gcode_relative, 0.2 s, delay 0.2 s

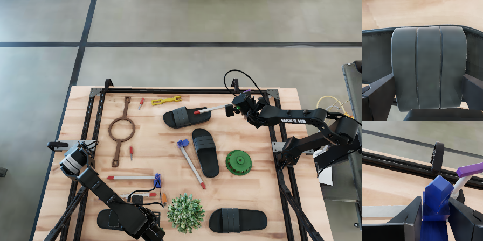R 260 -266 101, 78 6 -62, 19 -97 13, 22. L -264 193 79, 0 21 -98, -1 -98 -21, 61. Camera -294 14 1054, 43 0 -90, 1 -100 0

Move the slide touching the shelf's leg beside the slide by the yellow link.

T1 G91 G1 X0.0 Y0.0 Z0.0 A0.0 B0.0 C0.0 S0.0
T2 G91 G1 X0.1 Y0.4 Z-0.3 A0.1 B-0.3 C0.0 S20.8
